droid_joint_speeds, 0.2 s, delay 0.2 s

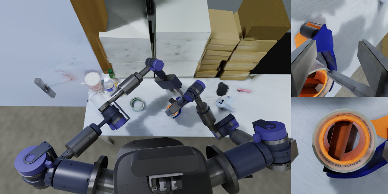R joints 122 -87 -106 -109 18 126 6, 348 -154 78, 16 12 -98, 58 -81 0, 90. L joints 22 116 -59 -28 -60 79 -21, 440 -201 107, -33 -58 -75, -37 -65 67, 42. Camera -31 39 1206, 39 -2 -92, -9 -100 -2

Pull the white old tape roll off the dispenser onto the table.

[-0.03, 0.05, -0.01, 0.09, 0.01, -0.13, -0.02, 0.00, 0.04, 0.00, 0.25, 0.10, -0.21, -0.18, 0.06, 0.96]
